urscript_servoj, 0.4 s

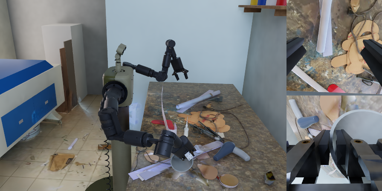R joints -21 9 34 -54 126 95 40, 510 -604 158, 38 62 -69, -76 -22 -62, 8. L joints -166 -109 84 -97 30 147 -41, 553 409 263, 38 0 -92, 76 -57 31, 78. Torso joints 243. Base. Camera 337 -1722 887, -6 94 -34, 100 6 0
servoj([-0.3662, 0.1496, 0.5990, -0.9429, 2.2044, 1.6524, 0.7039]) # right
rq_move(228) # right
servoj([-2.8940, -1.8998, 1.4729, -1.6861, 0.5246, 2.5652, -0.7181]) # left
rq_move(0) # left
set_torso([0.243])
set_base([0.000, 0.000, 0.0000])

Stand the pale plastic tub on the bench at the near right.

servoj([-0.3045, 0.1612, 0.6313, -0.9303, 2.1547, 1.7130, 0.7492]) # right
rq_move(250) # right
